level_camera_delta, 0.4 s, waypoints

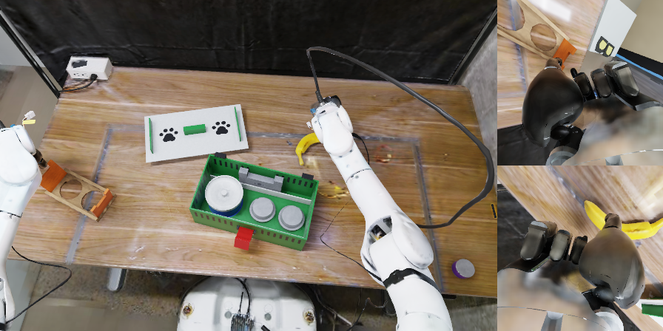R 243 970 634, 35 94 -3, -10 0 -99, 59, tips -34 -127 242, -31 -198 243, -7 -144 142, 13 -146 137, 32 -150 128. L -593 899 470, 3 98 -18, -86 11 50, 27, tips -33 150 231, -33 186 232, -12 153 144, 5 159 133, 24 162 123. Camera 1038, 0 89 46, 100 0 0

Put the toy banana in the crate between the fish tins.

R500500500500500500502t500500500i500500500 L491522503500495500502t500500500i500500500
